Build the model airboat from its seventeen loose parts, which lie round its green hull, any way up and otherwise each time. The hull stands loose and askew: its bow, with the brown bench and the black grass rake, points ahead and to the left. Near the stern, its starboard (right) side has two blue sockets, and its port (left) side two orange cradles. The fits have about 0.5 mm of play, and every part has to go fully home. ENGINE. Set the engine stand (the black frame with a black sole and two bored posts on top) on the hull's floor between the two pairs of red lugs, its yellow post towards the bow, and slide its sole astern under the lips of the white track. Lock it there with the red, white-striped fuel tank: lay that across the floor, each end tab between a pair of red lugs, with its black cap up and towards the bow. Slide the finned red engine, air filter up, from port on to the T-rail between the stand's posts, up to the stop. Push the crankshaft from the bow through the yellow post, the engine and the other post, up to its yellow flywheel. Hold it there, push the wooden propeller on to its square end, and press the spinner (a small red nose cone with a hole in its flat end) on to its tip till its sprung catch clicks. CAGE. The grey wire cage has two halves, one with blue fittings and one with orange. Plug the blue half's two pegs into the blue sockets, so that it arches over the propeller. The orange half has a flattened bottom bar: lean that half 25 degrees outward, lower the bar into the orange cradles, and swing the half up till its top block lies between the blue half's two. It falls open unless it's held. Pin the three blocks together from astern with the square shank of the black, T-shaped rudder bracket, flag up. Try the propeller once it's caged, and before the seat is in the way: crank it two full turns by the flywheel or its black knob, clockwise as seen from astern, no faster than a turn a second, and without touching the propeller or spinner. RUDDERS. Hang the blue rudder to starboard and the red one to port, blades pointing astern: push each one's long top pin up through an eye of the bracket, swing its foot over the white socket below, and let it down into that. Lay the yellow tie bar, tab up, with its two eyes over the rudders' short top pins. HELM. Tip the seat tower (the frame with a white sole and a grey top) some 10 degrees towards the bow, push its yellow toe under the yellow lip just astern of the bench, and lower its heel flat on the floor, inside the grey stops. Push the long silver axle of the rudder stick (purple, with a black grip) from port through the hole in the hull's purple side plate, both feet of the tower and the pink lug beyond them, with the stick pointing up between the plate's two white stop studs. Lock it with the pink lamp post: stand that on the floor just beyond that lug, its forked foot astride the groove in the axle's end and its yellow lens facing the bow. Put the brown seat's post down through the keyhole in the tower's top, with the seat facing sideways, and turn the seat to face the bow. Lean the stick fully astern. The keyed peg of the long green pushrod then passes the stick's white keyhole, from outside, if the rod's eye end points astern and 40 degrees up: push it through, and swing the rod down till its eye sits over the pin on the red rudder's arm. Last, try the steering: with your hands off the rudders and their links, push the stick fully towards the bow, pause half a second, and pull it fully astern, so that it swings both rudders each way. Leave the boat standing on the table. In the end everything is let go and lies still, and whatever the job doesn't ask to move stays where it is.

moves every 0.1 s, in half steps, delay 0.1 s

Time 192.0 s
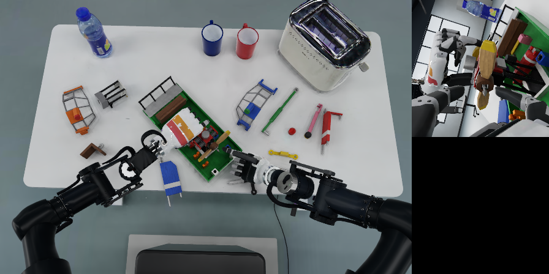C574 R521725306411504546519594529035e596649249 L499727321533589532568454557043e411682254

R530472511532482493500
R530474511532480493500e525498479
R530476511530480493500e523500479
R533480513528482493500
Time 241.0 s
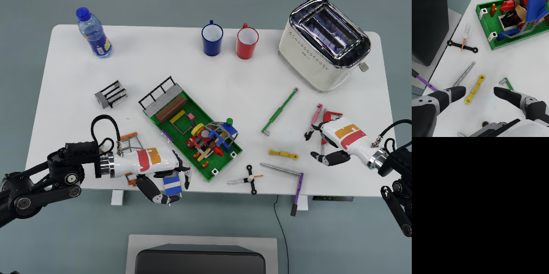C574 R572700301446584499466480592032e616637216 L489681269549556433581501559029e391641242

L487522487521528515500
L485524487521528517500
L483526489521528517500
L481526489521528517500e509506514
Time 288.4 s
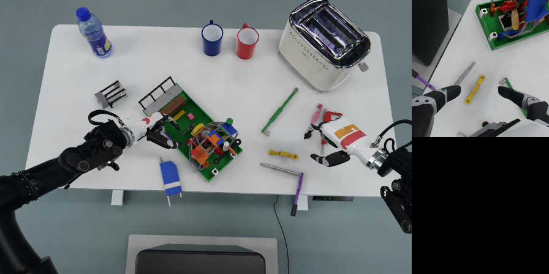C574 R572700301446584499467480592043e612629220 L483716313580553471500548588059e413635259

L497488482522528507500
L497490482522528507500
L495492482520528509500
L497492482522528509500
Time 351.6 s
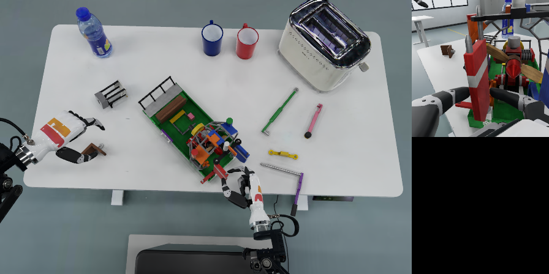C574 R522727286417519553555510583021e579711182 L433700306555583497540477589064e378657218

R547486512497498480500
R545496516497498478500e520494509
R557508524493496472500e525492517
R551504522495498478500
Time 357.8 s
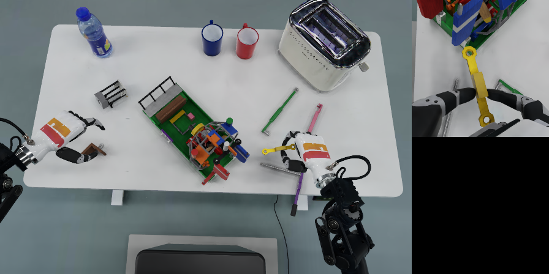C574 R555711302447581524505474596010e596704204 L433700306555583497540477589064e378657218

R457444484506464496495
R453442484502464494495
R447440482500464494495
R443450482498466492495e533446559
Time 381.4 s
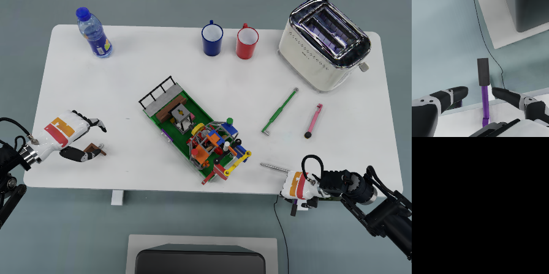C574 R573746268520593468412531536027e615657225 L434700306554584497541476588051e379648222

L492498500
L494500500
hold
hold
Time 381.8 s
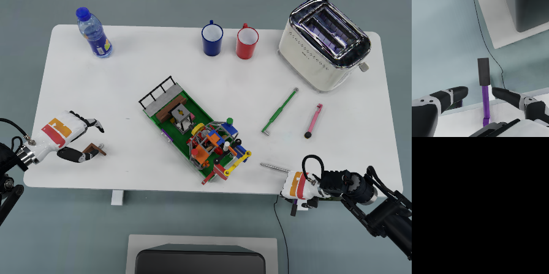C574 R573747268520593468412532536027e615657225 L433700306555584497540477588051e379648221

hold
hold
hold
hold
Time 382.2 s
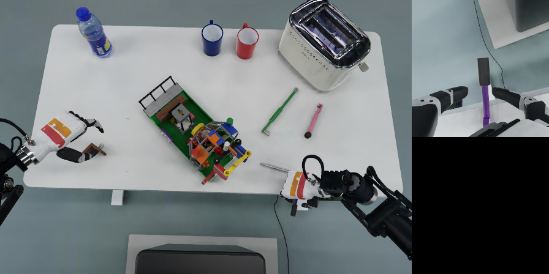C574 R573747268520593468412532536027e615657225 L433700306554584497540477589051e379648221

R502514496502498506500
R504528492505498512500
R509536486
R507534486
R502524492
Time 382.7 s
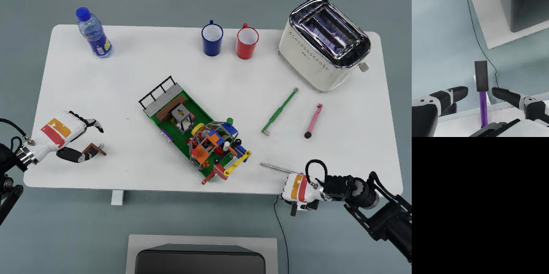C574 R573752267515594470410526536027e615658225 L433700306554584497540477589051e379648221

R502514494e495496512
R502508498e495490512
R502504502
R500502502500500498470
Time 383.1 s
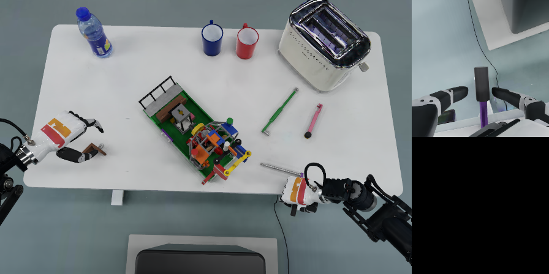C574 R573754266515594470410526535027e615658226 L433700306554584497540477589051e379648221

R500502500500500498470
R500500502500500500491
R500500500500498500491
R500500500500498500491
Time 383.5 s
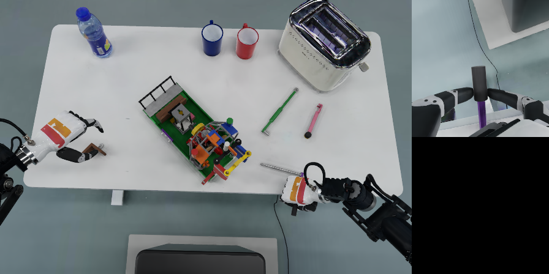C574 R573754266516594470410527536014e615658226 L433700306554584497540477589051e379648221

R500488500
R500474500
R500458500
R500446502
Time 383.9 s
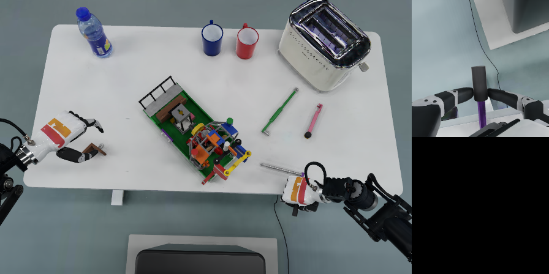C574 R573751265516594470410527535014e615656225 L433700306554584497540477589051e379648221

R500464504
R500488504
hold
hold
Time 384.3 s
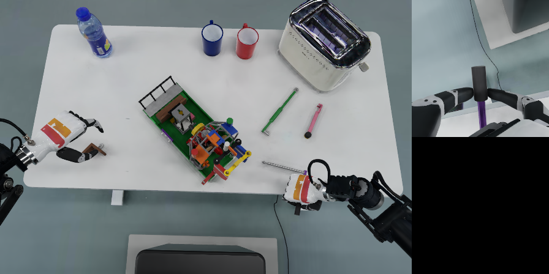C574 R574746266516594470410527535014e616653224 L433700306554584497540477589051e379648221

R486474507494514504491 L524492499488490495476
R473448513488528509491 L546486496475482489476
R469436521488532511491 L560480493471482487488
R471438521488532511491 L560480493473482487500
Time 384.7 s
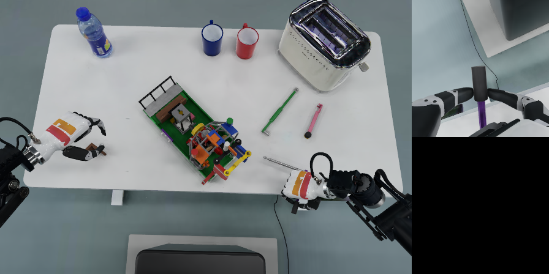C574 R569738267506592461416525547014e616651223 L439698306560579492528488595031e380648221

R471440521488532511491 L562480493473482487500
R469442521488532511491 L564482493473482487500
R469448521488532509492 L564480493473482487500
R471452519488532509492 L566480491473484487500
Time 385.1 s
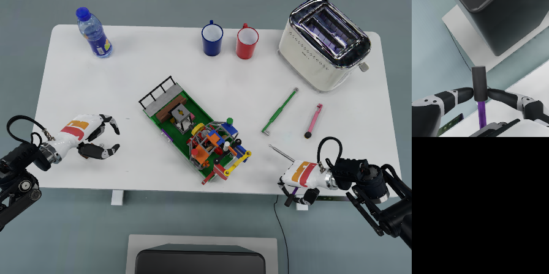C574 R563727271490588453426525562014e616649223 L448696306568572488514504599031e380648224

R471456519488530511492 L566480493473484487500
R471458519486530511492 L564480493473482487500
R469460519486532511492 L566480493473482487500
R469462519488532509492 L566480493473484487500
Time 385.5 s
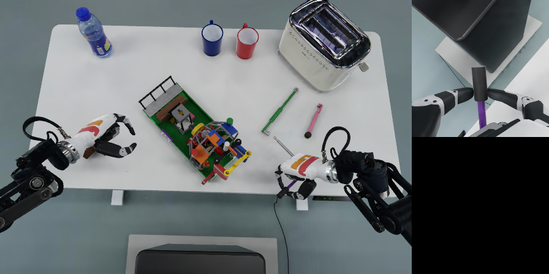C574 R556717275470580449442527577014e616648223 L460692305578561485498527596031e383649231

R469464517488530509492 L566478493473484487500
R469464517488530511492 L566478493473482487500
R469464517488532511492 L568478493475484487500
R469466517486532509492 L568474493475484487500
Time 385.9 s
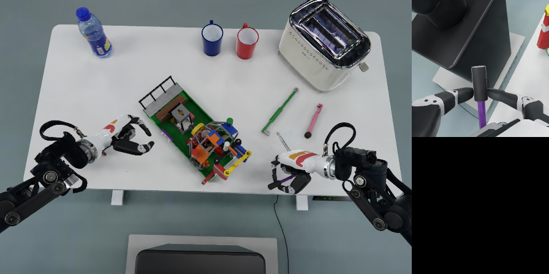C574 R550711278454573450457531585014e616647223 L470691303585551485488545588031e387648238

R471466517486532509492 L566460501479484487500
R469464519488532511492 L566460501479484487500
R469466517488530511492 L566464499479482489500
R469466517488530509492 L566472495477482489500
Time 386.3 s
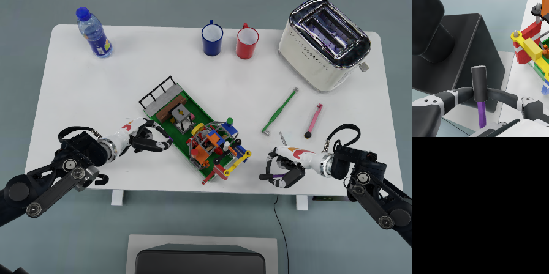C574 R543703282435563457478538590014e615645224 L482687302592538491480566573031e396638247

R469466517488532509492 L566472495477484489500
R467464517488532511492 L564478493475484489500
R467464515488530511492 L564478493475482489500
R467464515486530511492 L562480493474482489500
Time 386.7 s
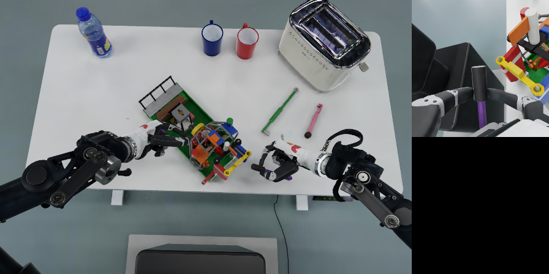C574 R537697286422554469496546589014e614643225 L494683302596528499477580555031e405632253

R467466517486530509492e487468515 L562482493474482489500
R467466517488530509492e485464515 L562482493474482489500
R467466517490530508492 L540490492486492493500
R467470515488532511492 L516498495
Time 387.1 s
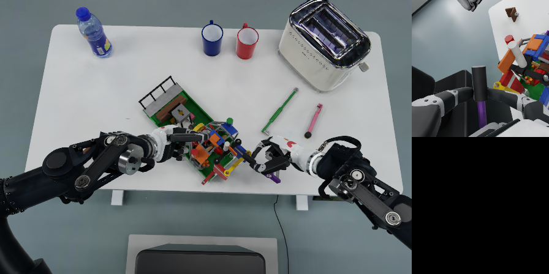C574 R531690290413546483513555583014e612638228 L504680300598521506478590538031e413629256

R467476513486532511492 Le512470491
R467478515486530509492 Le514464489
R467482515486530509492 L508486500
R467484515488530509492
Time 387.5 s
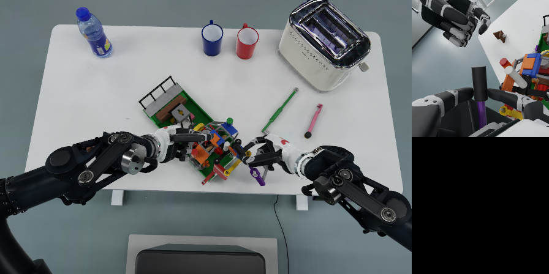C574 R525686293408538499525564573014e609634231 L505679300598520506479590539031e414626256

R478490507494516504492e481476513 L496508500
R478492507494514504492e478472511 L496506500e513466487
R481494513492520506492 Le517460485
R478494511494518506492 L506486502
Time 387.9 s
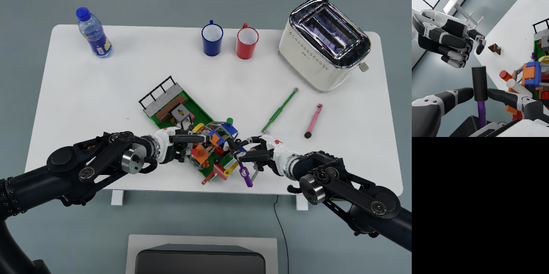C574 R521685295407534511533570563014e605631235 L504680300598521506479590537031e415624255

R488496505496510504492
R488498503496508502492e482476505 L496504502
R488498507496510502492e480470505 L496504502e519466485
R488494509498510502492 Le521460483
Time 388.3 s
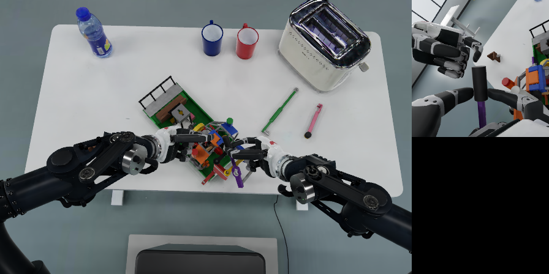C574 R518684296407532518536574557014e602629237 L504681300598521506478590537031e417621254

R490494506498510504492 L506486500
R490496506496510504492
R488498507496510502492e478476505 L496504502
R492498504498506502492e482474501 L496504502e518476489
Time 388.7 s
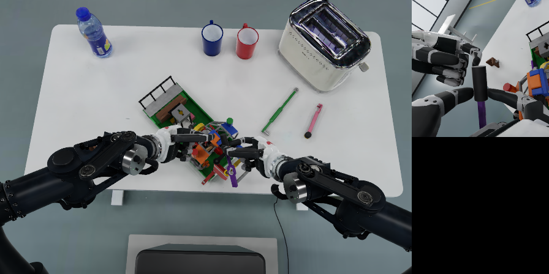C574 R515684297408530525539577551014e599626238 L505680300598521506479590538031e419617252

R498496504 Le518476489
L506492500
hold
L498504500
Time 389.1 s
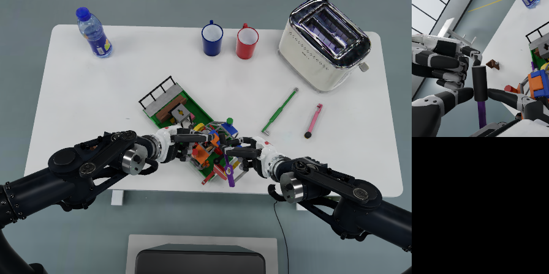C574 R515683297408530525539577551014e597624238 L505679300598521505479590539031e420615251

hold
hold
hold
hold
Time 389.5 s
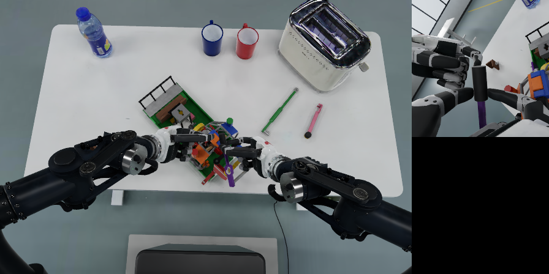C574 R515683297408530525539577551014e597624238 L505680300598521506479590538031e421615251

hold
L512504503500502502500
L524506505
L522506503
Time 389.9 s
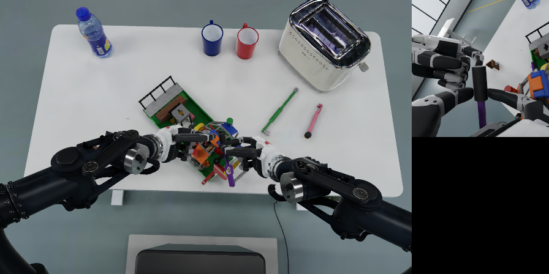C574 R515683297408530525539577551014e597624238 L506680301598521505478590539031e422615252

L518506499
L516504501e528486499
L516504501e530484497
L514496499
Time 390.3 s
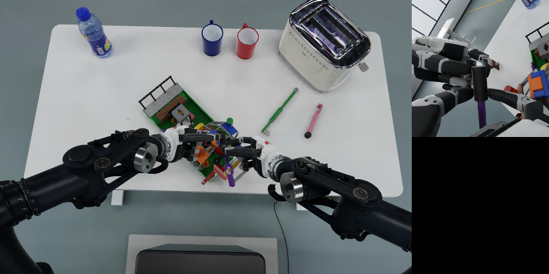C574 R515683297408530525539576551014e597624238 L510681301598522505478590538031e427614252

L512498499
L510502502
L512502503
L512502501e522492497
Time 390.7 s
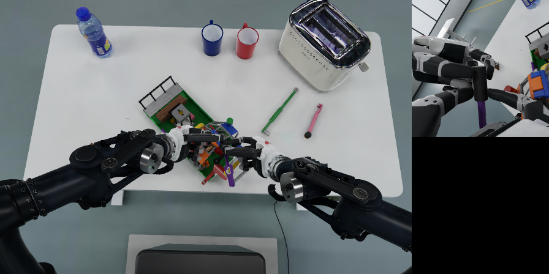C574 R515683297408530525539576551014e597624238 L512681301598522505478590539031e429613252

L508504502e520490495
L506498500
L502496500
L500498502500502500470
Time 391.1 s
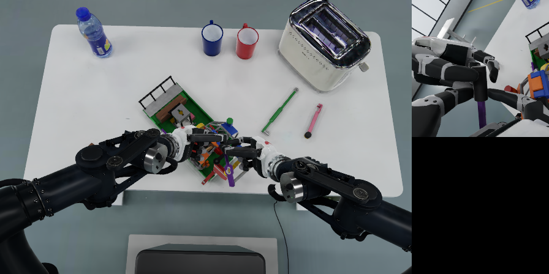C574 R515683297408530525539576551014e597624238 L513682301598522505478590539031e432612252

L500500502500502500470
L500500502500500500490
L500500500500500500490
L500500500500500500490
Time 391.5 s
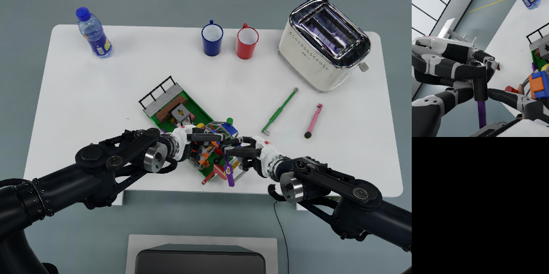C574 R515683297408530525539576551014e597624238 L513681301598522504479590539014e432612252

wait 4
R502500500500500500524
R502500500500500500524
R500500500500500500517
R498500500500500500505
hold
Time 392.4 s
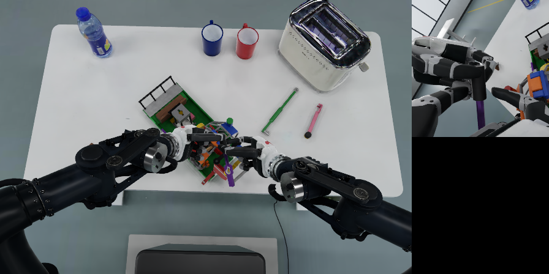C574 R515683297408530526539576551026e598624238 L513681301598522504479590539014e432612252

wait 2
R510496498
R520492493
R524490493
R514494497e497474482
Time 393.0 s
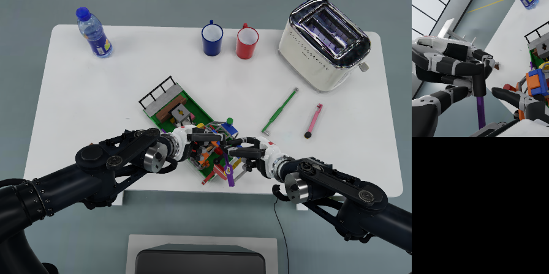C574 R518682296408530526539577551026e599623236 L513681301598522504479590539014e432612252

R512496497e491470482
R512492497
R514492497
R514494495
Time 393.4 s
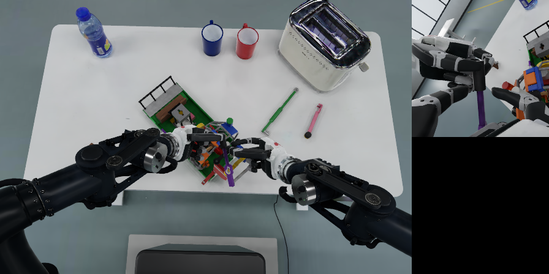C574 R520681296408530526539577551026e599619233 L513681301598522504479590539014e432612252

R516496495e497478482
R510496498e489474484
R504496502
hold
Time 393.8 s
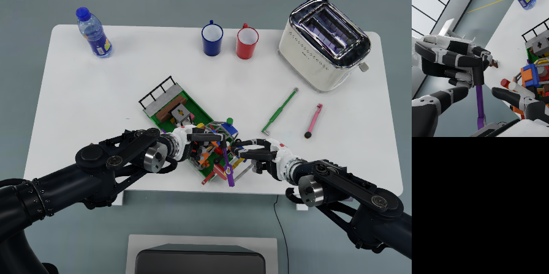C574 R522681295408530526539576551027e599617230 L513681301598522504479590539014e431612252

hold
hold
R518506501510490492500 L482476499508508490490
R534512503519478485500 L464452498515516477490
R542516504521476483500 L452438502517518471490
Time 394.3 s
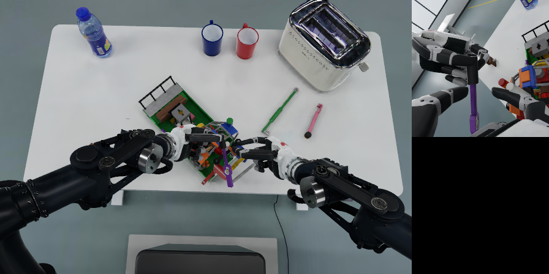C574 R525682296408533520539570560027e600617229 L511677300599515498488588545013e426612250

R542516504521478485500 L450438502515518471490
R542516504521478485500 L448442502517516473490
R544518504521478485500 L448444502519514473490
R544518504521478483500 L448454502519512471490
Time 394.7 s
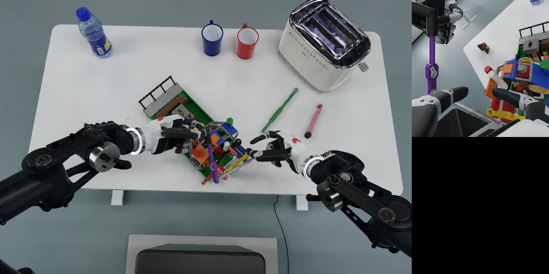C574 R534685297410542510534554577027e604619225 L502665300599497484511582556013e411615246

R544518504521478483500 L444464502521510471490
R542516506523478485500 L442484501523508473490
R544518506521478485500 L442494501523504473490e441552483
R544518506521478485500 L442512499523500475490e445556484
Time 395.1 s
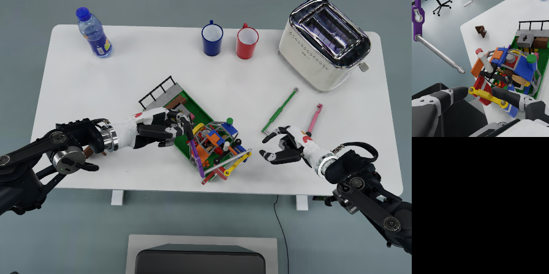C574 R542688297415552502524537590027e607621222 L493660300595483475530566568013e400622242

R546518506521478483500 L438526501523496475490
R546518506521478483500 L436534499525492477490
R544516506521478485500 L436536497527490481490
R544518506521478485500 L432538497528488489490
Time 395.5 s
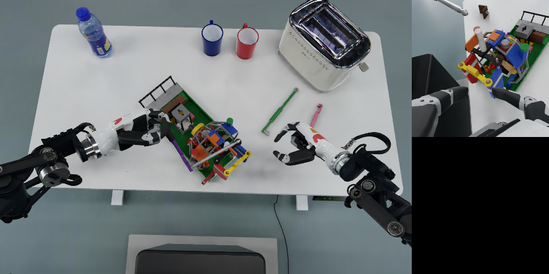C574 R550691298422562497511518598027e610624220 L481664300592474473537544582013e392631239

R546520506521478483500 L432538497528484495490
R546518506523478483500 L432538497528480501490
R544518506523478485500 L434540497526478505490
R540518504519482487500 L440546497523480511490e472532465
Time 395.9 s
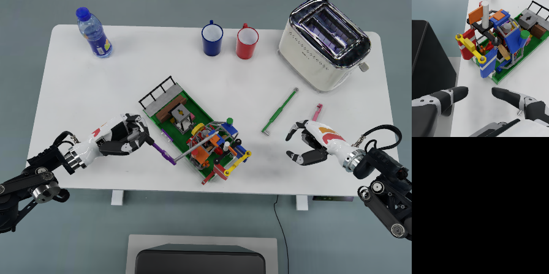C574 R557694299429571495496503600027e611626218 L469670299595478477528527592013e387636235

R538516504515484487500 L446554496517484513490e475532469
R530512503514486489500 L448562496509484512490
R530512505514486489500 L458562498505488516490
R530514505515486487500 L464564498505490520490
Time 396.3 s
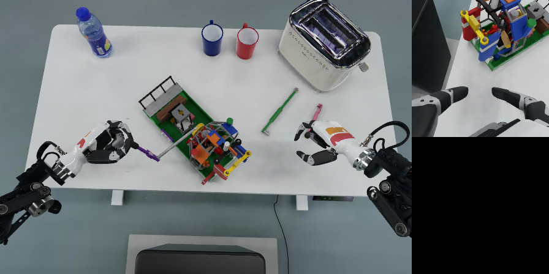C574 R564697300437577496482491598027e612627219 L459681298599491486515517597013e384641230

R532514505515486487500 L466564499505490520490
R530514503514484489500 L468564497503490518490e489526488
R532514503514484489500 L470566497503492520490e489528486
R530514503513486487500e508518500 L462582494497490520490
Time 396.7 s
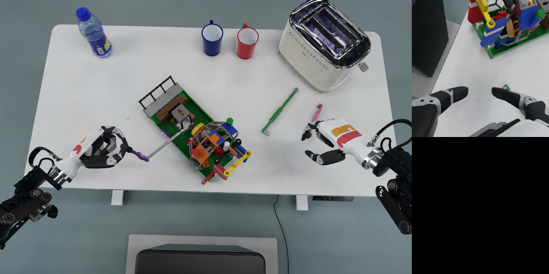C574 R570699301444583498470482593027e612629219 L453693298599506492507514599013e383644229

R518510501508494492500e508516496 L466576495499490520490
R508502502 L474570495501492520490
L476566495501494518490
L488538497500498510490e496522492
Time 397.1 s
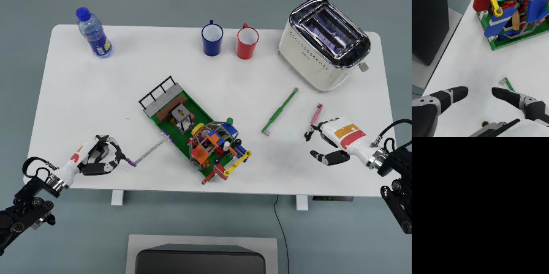C574 R572700301447585499466480592027e613630219 L446707298598520499499514599013e382648229

L494534498500498508490e496526492
L488552493496494508490
L490550496496496508490
L498534500500500506490
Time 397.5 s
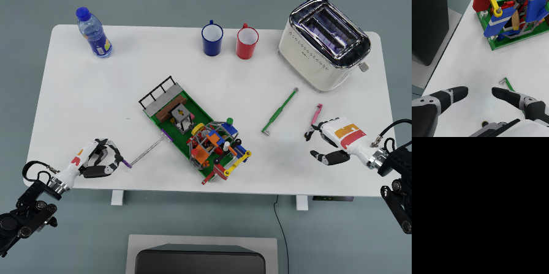C574 R572700301447585499466480592027e613630219 L444713298597525501496513599013e382651229

L500518500
L504514500e498520494
Re506510496 L506516502e498524492
Re506510496 L502530494
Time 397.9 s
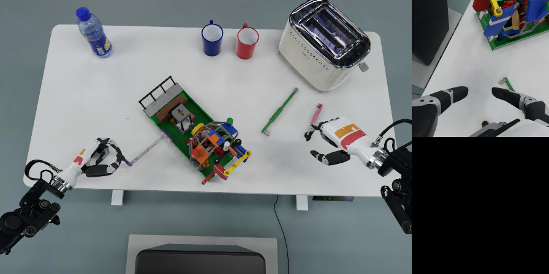C574 R572700301447585499466480592027e613631219 L445717299596527501495511599013e382655230

L504524496
L506512502
L506510504
L506510504
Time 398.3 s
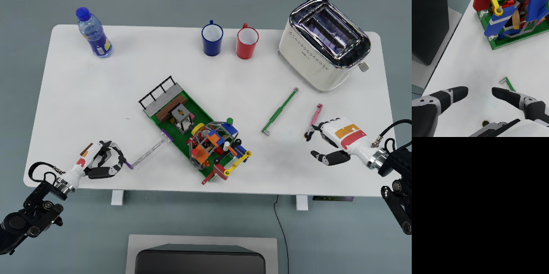C574 R572700301447585499466480592027e614631218 L445721299596528501495513599013e382658230

L506508502e498518492
L504502500e495514488
L498514490
L500506496
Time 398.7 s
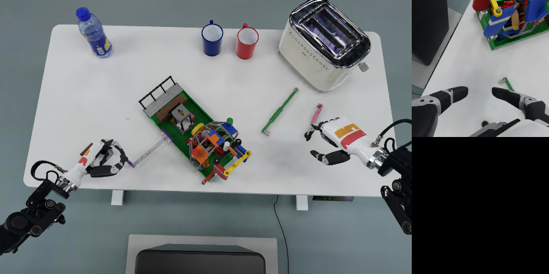C574 R572700301447585499466480592027e614632218 L446721300596527501495512599013e382660229

hold
hold
L504500502500498500490
L506498506
L508498508
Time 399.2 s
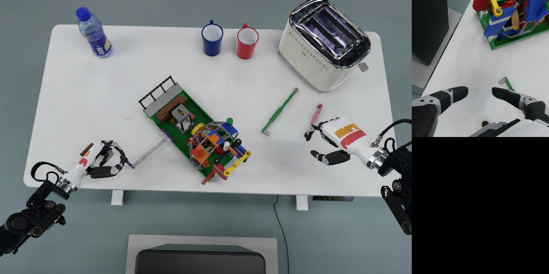C574 R572700301447585499466480592027e614632218 L446722300596528502495513599013e382660229

L510496510502498498490
L510496510
L510498508e500514494
L510498508e500516494
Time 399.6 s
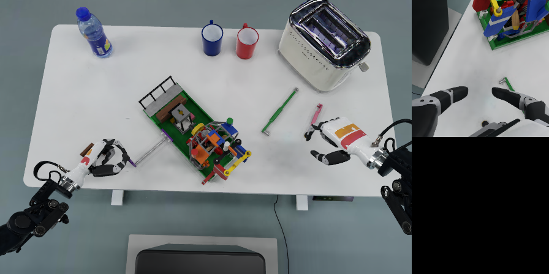C574 R572700301447585499466480592027e614632218 L448720302596527503494511599013e383661230

L508510502
L508506506
L510500510
L508498506
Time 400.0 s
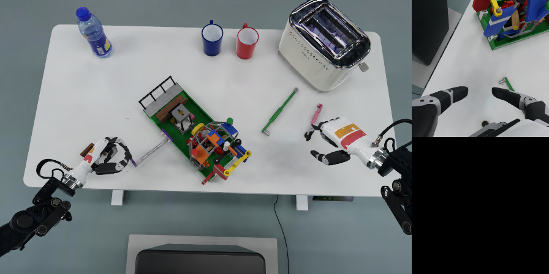C574 R572700301447585499466480592027e614632218 L449722303596527503493513599013e383663230

L506496504
L504496502
L504496502
L504496502
L502496502
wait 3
L496500496
L492500492
